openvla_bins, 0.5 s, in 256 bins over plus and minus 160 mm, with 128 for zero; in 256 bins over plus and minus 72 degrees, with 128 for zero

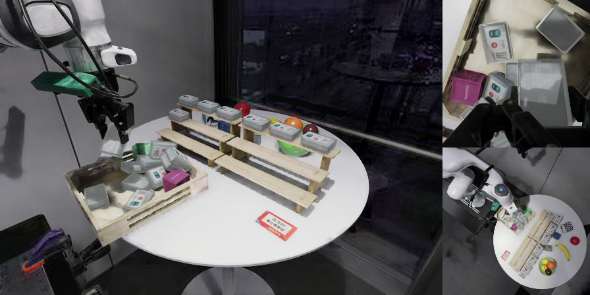R -262 -24 611, 3 85 53, -93 -18 33, 52. Camera 453, -1 -87 -49

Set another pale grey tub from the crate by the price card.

196 147 101 109 115 110 38
